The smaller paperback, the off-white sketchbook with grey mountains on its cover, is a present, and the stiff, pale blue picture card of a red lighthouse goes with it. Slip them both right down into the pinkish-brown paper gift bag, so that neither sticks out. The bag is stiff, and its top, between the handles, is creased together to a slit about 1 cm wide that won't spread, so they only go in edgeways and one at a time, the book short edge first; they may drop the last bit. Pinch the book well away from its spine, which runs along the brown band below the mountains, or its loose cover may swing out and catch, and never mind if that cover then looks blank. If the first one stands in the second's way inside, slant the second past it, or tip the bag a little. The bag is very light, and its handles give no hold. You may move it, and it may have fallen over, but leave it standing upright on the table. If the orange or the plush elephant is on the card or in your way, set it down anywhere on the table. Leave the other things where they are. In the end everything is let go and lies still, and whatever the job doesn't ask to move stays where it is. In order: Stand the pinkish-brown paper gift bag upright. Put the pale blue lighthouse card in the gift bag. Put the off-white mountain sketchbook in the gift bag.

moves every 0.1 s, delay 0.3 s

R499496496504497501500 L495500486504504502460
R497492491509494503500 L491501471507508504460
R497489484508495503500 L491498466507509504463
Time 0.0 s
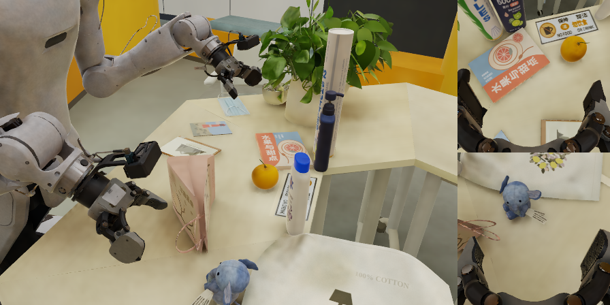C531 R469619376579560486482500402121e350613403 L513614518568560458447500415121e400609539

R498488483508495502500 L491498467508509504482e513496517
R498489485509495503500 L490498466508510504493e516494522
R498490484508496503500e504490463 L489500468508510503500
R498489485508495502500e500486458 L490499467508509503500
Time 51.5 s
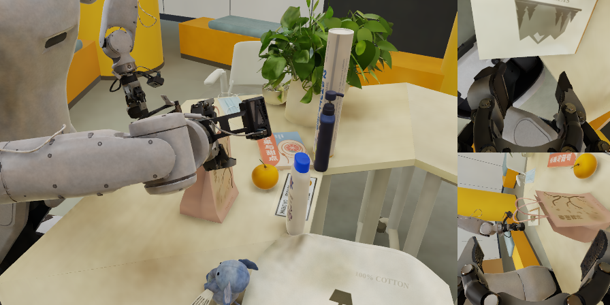C531 R493594423529534590523588459121e397576360 L422653560532590469559456432056e419521594

L483504511496490488500
L484505511498489487500
L486507509496490487500
L488508507494491488500
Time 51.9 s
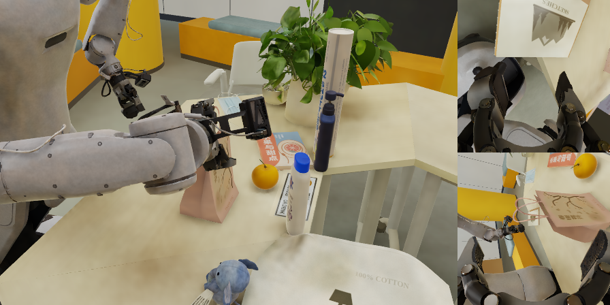C531 R493594423529534590523588459121e397576360 L418653566554578468558438447056e417534596

L491511507496492488500
L494509503495495493500
L497508500498495493500e448500506
L499508496496496494500e432488508
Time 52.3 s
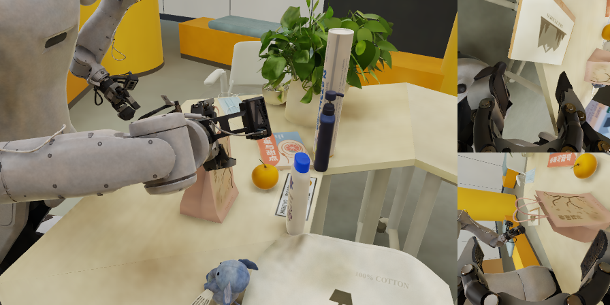C531 R493594423529534590523588459121e397576360 L413655570573563473551424460056e412550596

L499505500497496496500e440487507
L500500511501496497500e455485505
L501497516503497498500e472487503
L500498512502498499500
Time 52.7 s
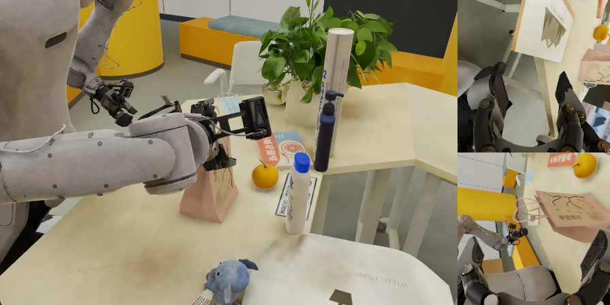C531 R493594423529534590523588459121e397576360 L412658566577558472548419466056e403555597

L501500503
hold
hold
hold
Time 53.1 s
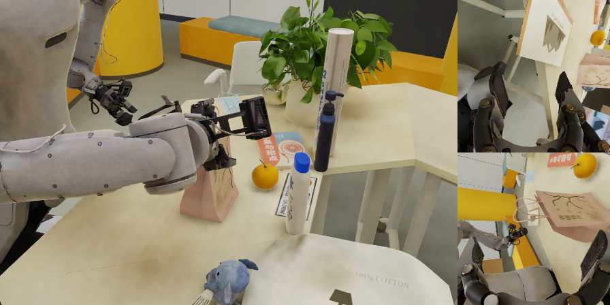C531 R493594423529534590523588459121e397576360 L412658569579557475548419466056e393552598

hold
hold
hold
L500501501499500499500
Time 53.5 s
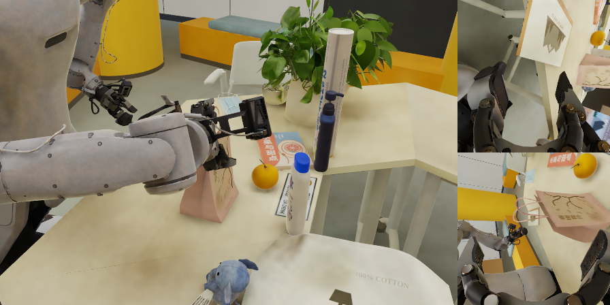C531 R493594423529534590523588459121e397576360 L412658569579556475548419467056e391551598

L500502501498499498500e453491495
L500501505498498497500e441491490
L500500510499497496500
L501501511498497496500
L501501509498497497500
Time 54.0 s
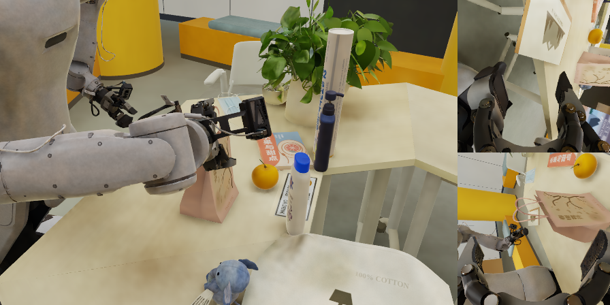C531 R493594423529534590523588459121e397576360 L412659567579554472546417469056e381551596

L502500512499496496500e457507473
L501501509497498496500e457512468
L501501512498497496500
L502501512498497495500
